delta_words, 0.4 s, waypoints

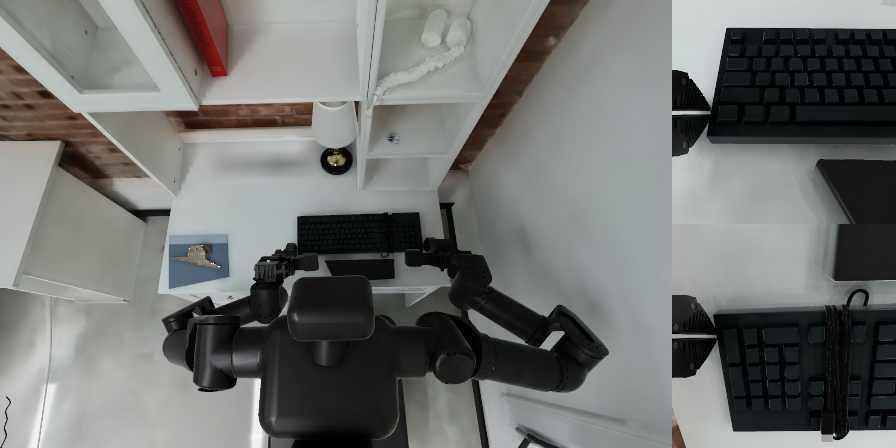R 309 1143 348, -3 91 42, 0 -42 91, 3. L -164 1143 334, 3 84 54, 3 54 -84, 3. Camera 1154, -1 94 35, 100 1 0

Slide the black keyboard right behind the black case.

R left 22 up 1 near 17 tipnear 3 ccw 3 tipleft 2 open 1 L right 11 up 1 near 10 tipnear 2 cw 1 tipright 1 open 1
